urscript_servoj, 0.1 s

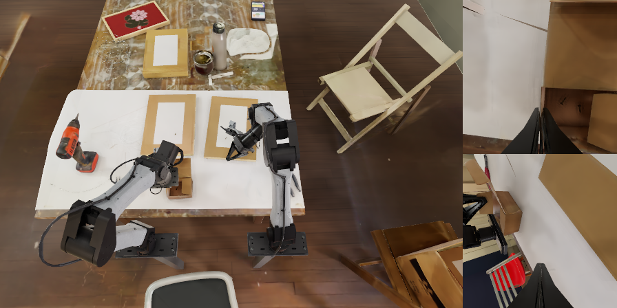R joints 7 132 95 -81 -49 -37, 320 -62 68, -41 71 -58, 30 -49 -82, 0. L joints -21 72 40 -46 -10 -25, 222 175 71, 25 9 -96, 8 -99 -7, 5. Camera -160 -49 1002, 47 -2 -88, -2 -100 2
servoj([0.1251, 2.3033, 1.6501, -1.4213, -0.8509, -0.6424]) # right
rq_move(255) # right
servoj([-0.3751, 1.2581, 0.7013, -0.8100, -0.1788, -0.4297]) # left
rq_move(243) # left

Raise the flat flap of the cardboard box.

servoj([-0.0973, 1.1724, 0.6288, -0.7601, 0.2400, -0.1486]) # left
rq_move(244) # left
